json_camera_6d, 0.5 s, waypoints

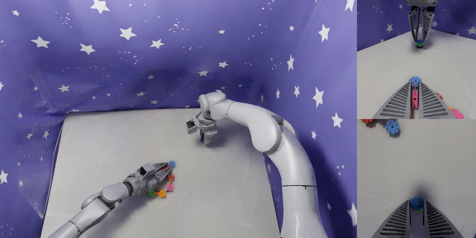R 122 93 1345, 0 47 88, -33 -83 45, 29. L -53 218 1294, 60 -21 77, 67 65 -35, 15. Camera 1281, 0 -47 -88
{"right": {"position": [0.122, 0.093, 1.345], "rotation": [-0.945, 0.290, -0.152, -0.328, -0.833, 0.446], "gripper": 0.029}, "left": {"position": [-0.053, 0.218, 1.294], "rotation": [0.426, -0.729, -0.536, 0.674, 0.651, -0.349], "gripper": 0.015}}

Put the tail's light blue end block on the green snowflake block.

{"right": {"position": [0.143, 0.084, 1.355], "rotation": [-0.946, 0.286, -0.153, -0.324, -0.833, 0.447], "gripper": 0.027}, "left": {"position": [-0.053, 0.218, 1.294], "rotation": [0.425, -0.730, -0.536, 0.675, 0.650, -0.350], "gripper": 0.015}}
